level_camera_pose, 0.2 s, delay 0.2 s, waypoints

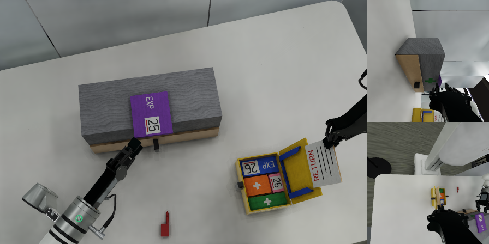R 271 709 212, -30 92 -26, -92 -35 -16, 3. L -98 771 220, 58 0 81, 0 -100 0, 26. Camera 900, 0 94 33, 100 0 0
R568677303470592474408465484003 L476693305558500581500400500026

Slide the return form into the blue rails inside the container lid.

R567679303470592475408465484000 L476693305558500581500400500025
